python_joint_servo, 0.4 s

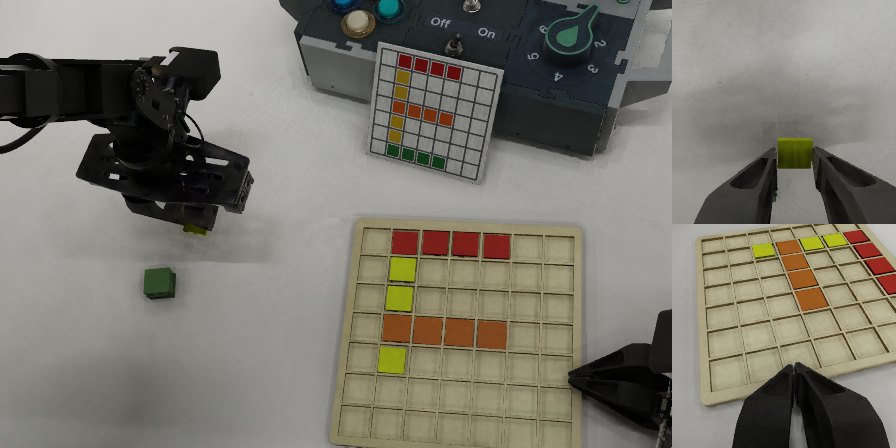R joints 9 43 67 -54 -67 -21, 190 -93 18, 23 81 -54, 96 -28 -1, 0. L joints -5 19 34 -1 37 8, 329 264 48, 0 0 -100, -22 -98 0, 22. Camera 0 4 729, 42 16 -89, 7 -99 -14
right.servo_j([0.162, 0.756, 1.175, -0.938, -1.170, -0.363])
right.gripper.move(0.000)
left.servo_j([-0.082, 0.324, 0.590, -0.010, 0.638, 0.134])
left.gripper.move(0.022)

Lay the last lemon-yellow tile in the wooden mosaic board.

right.servo_j([0.166, 0.756, 1.172, -0.931, -1.156, -0.358])
left.servo_j([-0.246, 0.253, 0.701, -0.002, 0.596, -0.068])
left.gripper.move(0.012)
